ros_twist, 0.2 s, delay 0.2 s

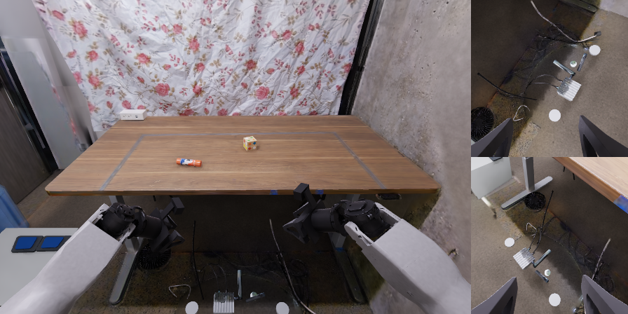R 628 -103 40, 54 57 -62, 75 -66 5, 57. L 634 239 -21, 44 -50 -74, -83 -54 -13, 58. Base. Camera 150 59 549, 85 0 -52, 0 -100 0

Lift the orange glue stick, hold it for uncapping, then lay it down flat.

right_twist: {linear: {x: 0.031, y: 0.113, z: 0.080}, angular: {x: 0.05, y: 0.05, z: 0.52}}
right_gripper: {position: 0.058}
left_twist: {linear: {x: 0.053, y: -0.033, z: 0.066}, angular: {x: 0.01, y: 0.09, z: -0.61}}
left_gripper: {position: 0.058}
cmd_vel: {linear: {x: 0.000, y: 0.000}, angular: {z: 0.00}}
